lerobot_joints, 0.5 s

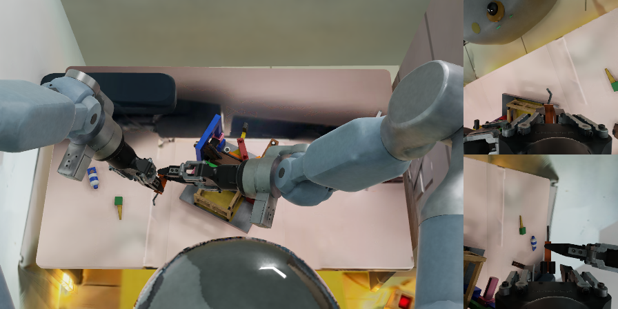R joints 30 73 -123 86 -6 -6 39, 490 81 136, 32 84 -43, -1 46 89, 40. L joints -51 -75 132 -80 44 -31 -26, 465 103 131, -14 -38 -91, 48 78 -40, 14. Camera 5 8 1215, 43 -5 -90, -11 -99 0
{"right_j1.pos": 30.3, "right_j2.pos": 72.6, "right_j3.pos": -122.5, "right_j4.pos": 85.8, "right_j5.pos": -6.5, "right_j6.pos": -6.1, "right_j7.pos": 38.6, "right_grip.pos": 39, "left_j1.pos": -50.6, "left_j2.pos": -74.7, "left_j3.pos": 132.1, "left_j4.pos": -79.8, "left_j5.pos": 44.4, "left_j6.pos": -30.8, "left_j7.pos": -26.5, "left_grip.pos": 14}

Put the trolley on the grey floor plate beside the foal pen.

{"right_j1.pos": 29.5, "right_j2.pos": 71.7, "right_j3.pos": -121.1, "right_j4.pos": 85.7, "right_j5.pos": -7.8, "right_j6.pos": -6.6, "right_j7.pos": 37.6, "right_grip.pos": 0, "left_j1.pos": -50.6, "left_j2.pos": -74.7, "left_j3.pos": 132.1, "left_j4.pos": -79.8, "left_j5.pos": 44.4, "left_j6.pos": -30.7, "left_j7.pos": -26.4, "left_grip.pos": 0}
